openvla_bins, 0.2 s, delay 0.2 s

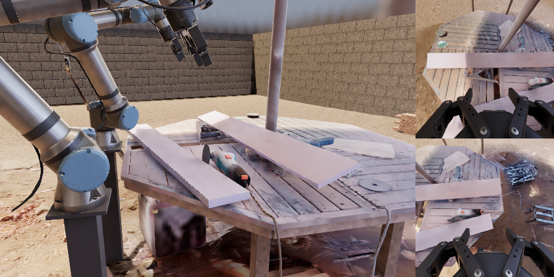R -7 -204 822, 45 84 31, 23 23 -95, 88. L -133 -412 1536, 48 85 23, 24 13 -96, 87. Camera 421, 0 -97 -26

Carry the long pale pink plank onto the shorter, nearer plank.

128 128 128 128 128 128 255 148 126 174 96 116 121 255
